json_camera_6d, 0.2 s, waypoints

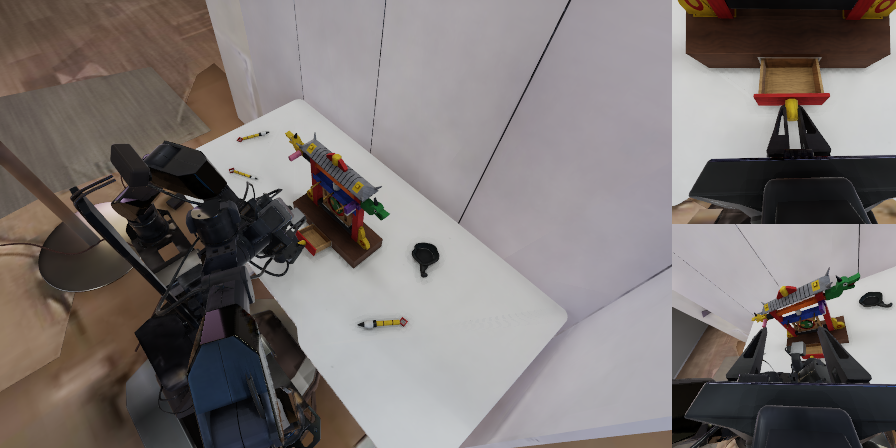R -94 -33 709, 52 -53 66, 64 76 10, 69. L -102 58 996, 49 8 87, 66 62 -43, 16. Camera 900, 0 -57 -82
{"right": {"position": [-0.094, -0.033, 0.709], "rotation": [0.559, -0.372, -0.741, 0.642, 0.760, 0.103], "gripper": 0.069}, "left": {"position": [-0.102, 0.058, 0.996], "rotation": [0.568, -0.784, -0.250, 0.660, 0.616, -0.430], "gripper": 0.016}}

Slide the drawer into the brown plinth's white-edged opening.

{"right": {"position": [-0.094, -0.033, 0.709], "rotation": [0.559, -0.372, -0.741, 0.642, 0.760, 0.103], "gripper": 0.070}, "left": {"position": [-0.103, 0.061, 0.998], "rotation": [0.551, -0.786, -0.281, 0.660, 0.616, -0.430], "gripper": 0.000}}
